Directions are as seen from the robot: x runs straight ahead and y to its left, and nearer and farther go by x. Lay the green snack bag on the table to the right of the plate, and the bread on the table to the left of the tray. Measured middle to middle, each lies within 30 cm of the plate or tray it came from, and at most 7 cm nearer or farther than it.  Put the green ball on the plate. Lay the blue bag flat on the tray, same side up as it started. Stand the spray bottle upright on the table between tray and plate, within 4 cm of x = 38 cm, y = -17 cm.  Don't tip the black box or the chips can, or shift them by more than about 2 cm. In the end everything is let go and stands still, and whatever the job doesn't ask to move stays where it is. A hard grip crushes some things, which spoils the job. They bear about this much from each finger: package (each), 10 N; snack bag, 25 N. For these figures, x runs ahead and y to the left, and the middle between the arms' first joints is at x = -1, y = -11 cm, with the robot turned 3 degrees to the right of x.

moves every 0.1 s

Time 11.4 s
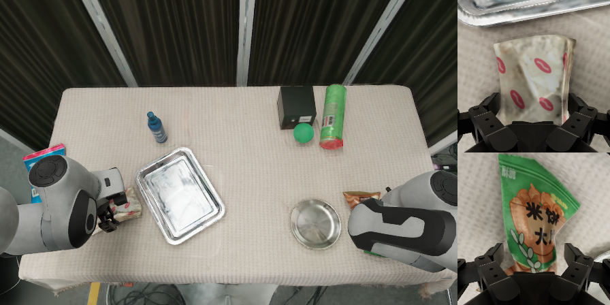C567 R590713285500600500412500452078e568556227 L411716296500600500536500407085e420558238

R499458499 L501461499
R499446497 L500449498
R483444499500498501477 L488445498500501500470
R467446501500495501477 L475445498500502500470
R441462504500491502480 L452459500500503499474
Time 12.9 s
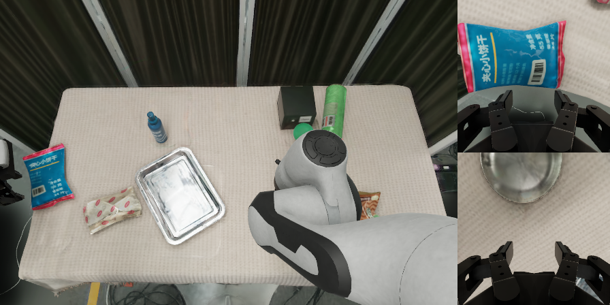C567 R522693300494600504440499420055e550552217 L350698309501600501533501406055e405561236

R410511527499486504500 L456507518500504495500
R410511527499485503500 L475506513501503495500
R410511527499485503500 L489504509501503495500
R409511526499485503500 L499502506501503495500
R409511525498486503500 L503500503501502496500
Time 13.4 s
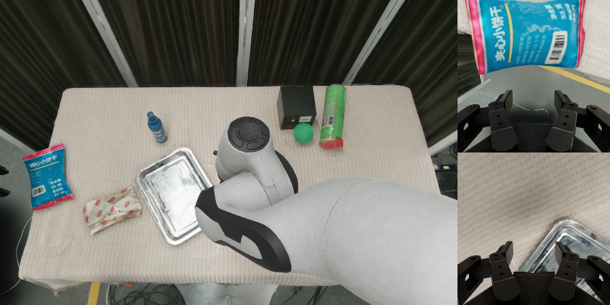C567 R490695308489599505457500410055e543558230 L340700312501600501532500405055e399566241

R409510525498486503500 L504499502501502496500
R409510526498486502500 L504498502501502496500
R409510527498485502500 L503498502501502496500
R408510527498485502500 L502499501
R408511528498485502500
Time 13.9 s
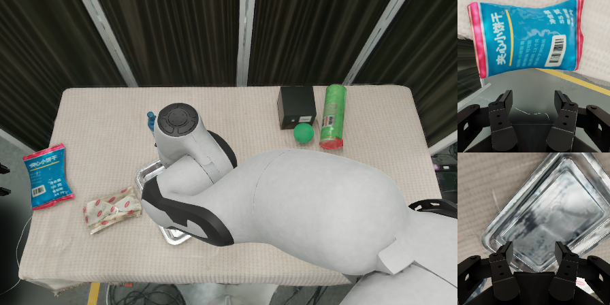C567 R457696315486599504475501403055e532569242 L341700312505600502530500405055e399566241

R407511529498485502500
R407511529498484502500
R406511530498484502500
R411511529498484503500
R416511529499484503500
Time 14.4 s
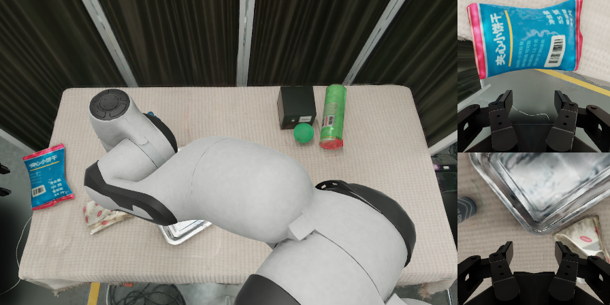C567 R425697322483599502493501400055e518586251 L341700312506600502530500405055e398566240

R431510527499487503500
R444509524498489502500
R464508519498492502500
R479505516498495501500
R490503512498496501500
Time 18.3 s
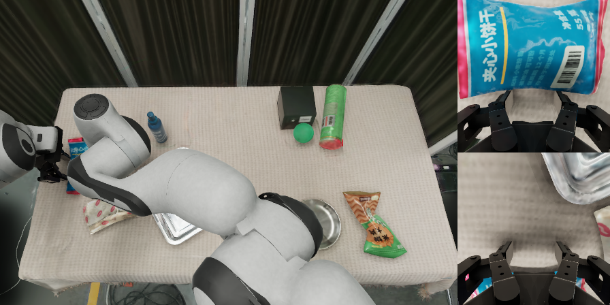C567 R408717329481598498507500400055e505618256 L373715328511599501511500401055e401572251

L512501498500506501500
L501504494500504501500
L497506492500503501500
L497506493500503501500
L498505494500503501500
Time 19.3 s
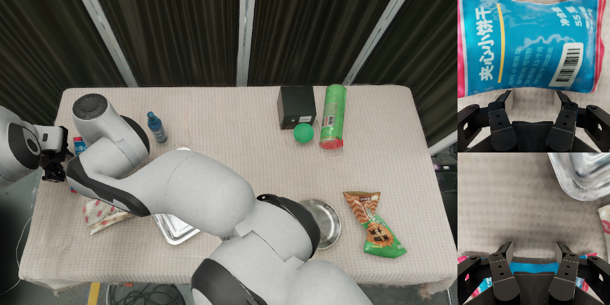C567 R406717330481598499507501400055e504619256 L375716328512599501509500400055e402572252

R487501496 L517504496500503502500
R490502495 L516503495
R500500500500500500500 L500500500500500500500
L500500500
hold
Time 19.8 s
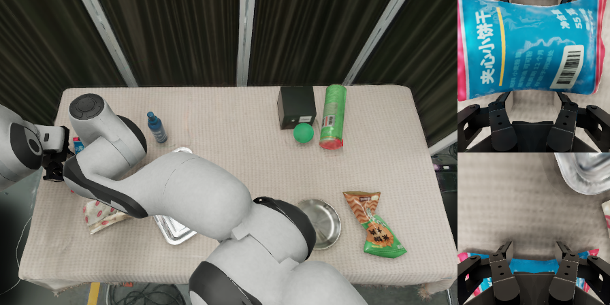C567 R405717331481598500508501400055e503621255 L375716329511599501509500400055e402572252

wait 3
L500502500500501500500
R502501500498500500500 L500504499499502501500
L500504499
L500503499
R500500500 L501504499
R499500500 L503504500
R497500499 L504504500
R496500499 L505503500
R494500498 L507504500
R493500498 L508504500
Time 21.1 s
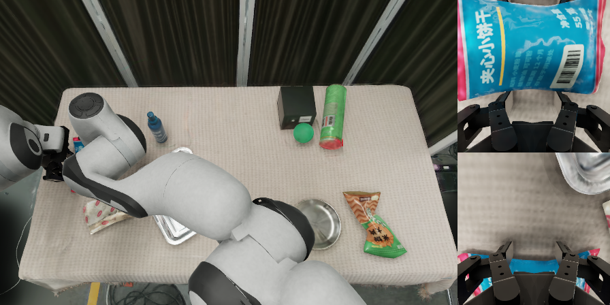C567 R405717331481598499507501400055e503623255 L375716329511599501509500400055e402572252

R491500498 L510504500
R490500497 L511504500
R490500497 L511504500
R491500496 L510504500
R491499496 L509502499
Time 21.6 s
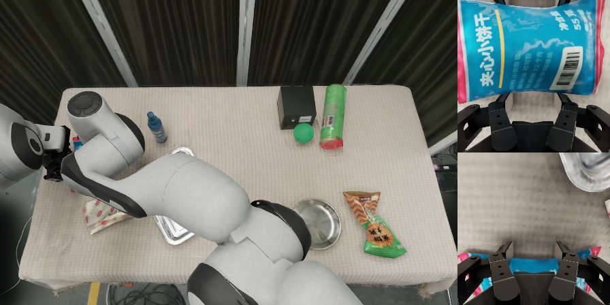C567 R404717332482598499507500400055e502625255 L376716329511599501508500400055e402572252

R492497495 L509501499
R492490495 L508493499
R493483495 L508486498
R493473495 L507476498
R493463495 L507467498
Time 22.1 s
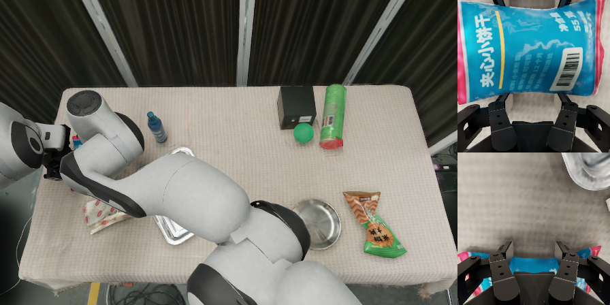C567 R404716332482598500507501400055e502625255 L376714330511599502508501400055e403571251

R494458493 L508462497
R494455492 L509460495
R495463490 L509470494
R496473489 L510480492
R497482487 L511489491
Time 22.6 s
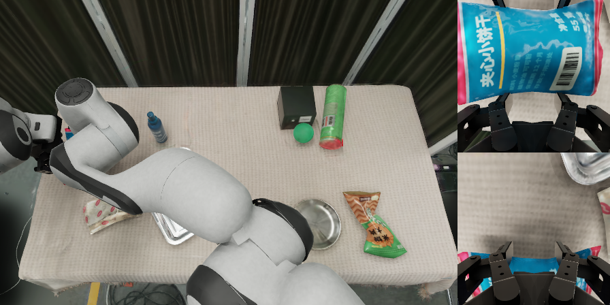C567 R403707334481598501507502400055e502621254 L375705331510599503508502400055e405567247

R497487487 L511495491
R497489487 L511496491
R497488487 L511496491
R496488488 L510495492
R496489490 L510495494
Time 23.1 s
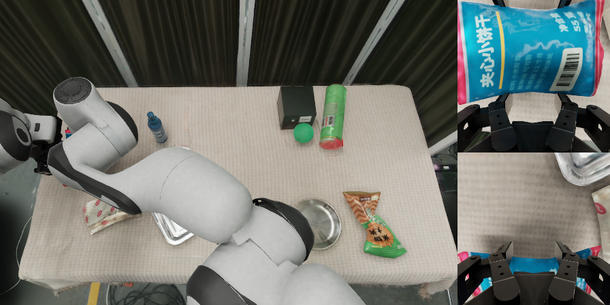C567 R404706332482598499507501400055e502620254 L376704330511599502508501400055e406567247

R496491492 L509496495
R496493492 L509497496
R496493493 L509498497
R496494493 L509498497
R495493494 L509497497
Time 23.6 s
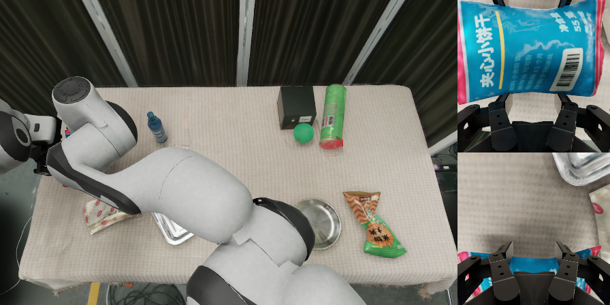C567 R404705332482598499508500400055e503618254 L376704329511599502508501400055e406566246

R495493494 L509497498
R495493494 L509497498
R495493494 L509497498
R495493494 L509497498
R495493494 L509497498
R495494494 L509497498
R495494494 L509497498
R503491490 L517494492499500500500
R511488485499498501500 L525492486499499500500
R525484478499495501500 L539487478499496500500
R536480473500493502500 L550483471500495500500
R546478470500491503500 L560483467501493500500
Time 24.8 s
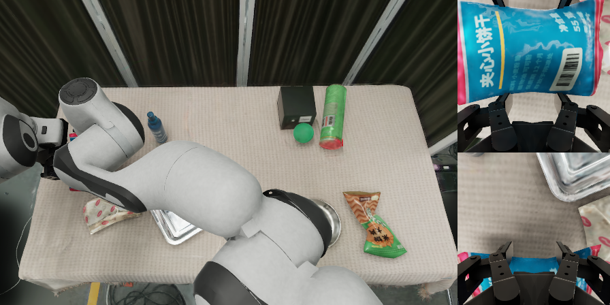C567 R411704329484599498511500401055e507608255 L383702325510599500513499401055e410563243

R553478467500490503500 L567483464501492500500
R557481467500489503500 L572487464501491500500
R558483467500489503500 L573489465501491500500
R558487469500489503500 L572493468501491500500
R556489471501490504500 L571495470502491500500
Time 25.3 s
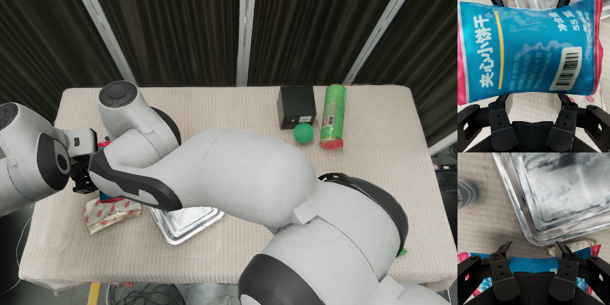C567 R432701322485599494523498403055e522588254 L406699314510600501524498403055e420556234

R555491473501490504500 L570497473502491500500
R554492475501490504500 L569498476502491500500
R553493476501490503500 L568498477502491500500
R552494477502490503500 L567499479502491500500
R551497478502490503500 L566502480503491500500
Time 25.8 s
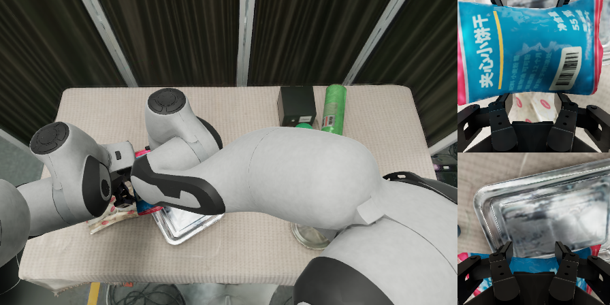C567 R455702316485599492535497406055e534577251 L429700305510600501536497407055e428553228

R550500478502490504500 L565505482503491500500
R544509480501490503500 L559513484503491500500
R538517482501491503500 L552521487503491500500
R522522486501492503500 L536526494503493500500
R509524489501494503500 L522530499502495500500
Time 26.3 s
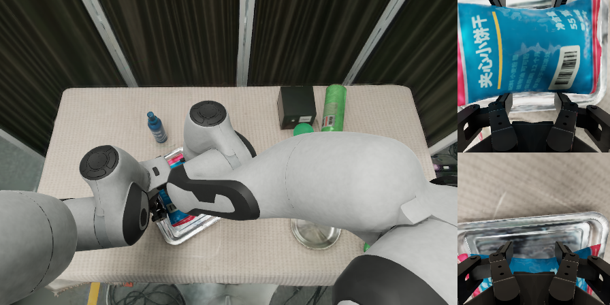C567 R472707312485598490545498411055e541573250 L447706297509600503545498411055e433553229

R500520493501496503500 L511528505502497499500
R495519496502497502500 L505524509502498499500
R493513498502498502500 L504516512
R494509499 L504509514503500500500
R495505500 L504504515503500500500
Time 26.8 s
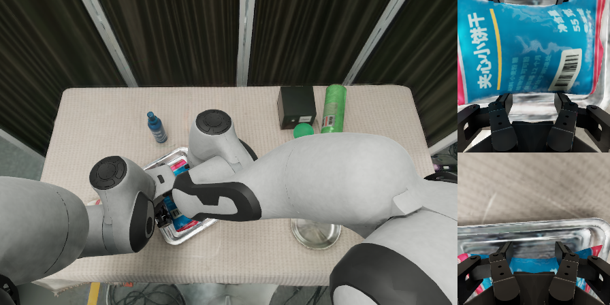C567 R472712310484598489546498411055e542574252 L448712295509600502547497412055e432556236

R495503501 L505502515503500500500
R496503501 L505501515503500500500
R496503500 L505501515503501500500
R496503499 L505501514503501500500
R496503497 L505501511
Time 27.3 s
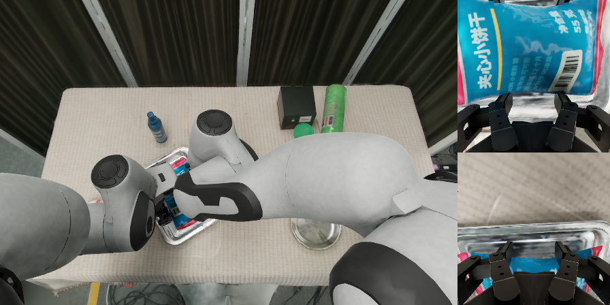C567 R472712312483598492546500411055e542575252 L449713297509600503547499412055e432556237

R495503495 L504500509
R495502494 L504499507
R494501493 L504498506
R494501493 L503497506
R494501493 L503497506
R494501493 L503496506
R495501493 L504496506
R495501493 L504496506
R495501494 L504496506
R495501493 L504496506
R495501493 L504496506
R500501496 L499496504
R505501499 L495496502
R509501501 L492496500
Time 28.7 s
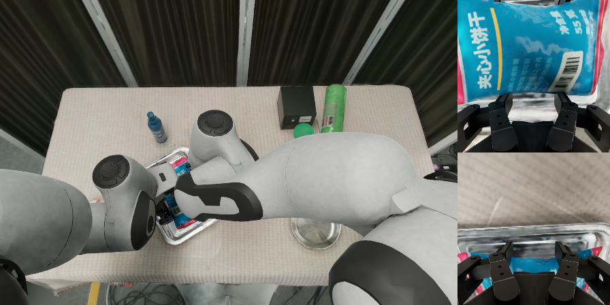C567 R473713312483598492547501412055e542575252 L449714297509600504548499412055e432557238

R512501502 L488496498
R514501503 L485497496
R516501504 L483497493
R516500504 L483496492
R515498504 L483496490
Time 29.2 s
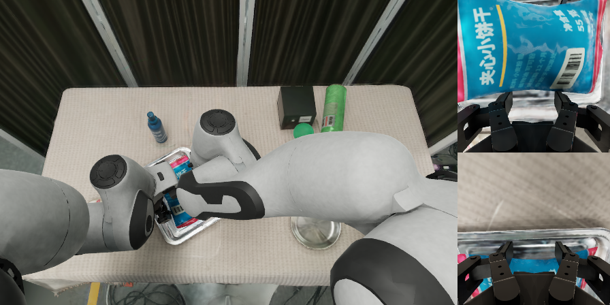C567 R474713313483598492548501412055e542575252 L448713298509599505547500412055e432557238

R515496504 L484494489
R514494504 L485492489
R514481504 L486481488
R514468504 L486469488
R528458510500494496530 L486453487499500501517
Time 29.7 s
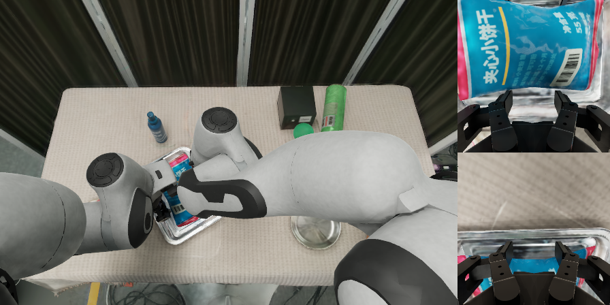C567 R474711314483598493548502413056e543574251 L448710299510599506547500412056e432555234

R541451514502487491530 L485440485498500501517
R562457522504478486527 L484425485498500502514
R577465530507472482519 L484415484498501503500
R588477535508469479510 L484412495499501504500
R593486537508468478500 L484413505499500504500
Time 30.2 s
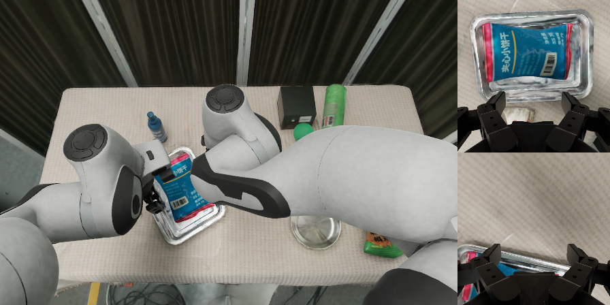C567 R493699323500600500573500432085e546568245 L447685302508600505546500411072e436549212

R593490537507467478500 L484433527498499504500
R591490536507467478500 L483454545497498504500
R591489536507467478500 L483481560495498503500
R590487537508467479500 L485502570493498502500
R586487536508469480500 L487515576492498501500
